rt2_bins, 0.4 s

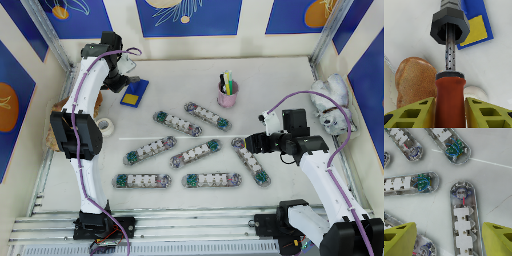R 254 -213 145, 48 46 -75, 38 -87 -30, 59. L 477 292 185, 33 20 -92, -56 -74 -36, 25. Camera -164 -6 956, 50 1 -86, -2 -100 -2

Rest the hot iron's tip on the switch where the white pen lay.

0 128 128 128 128 128 128 90 142 123 116 128 130 126 255
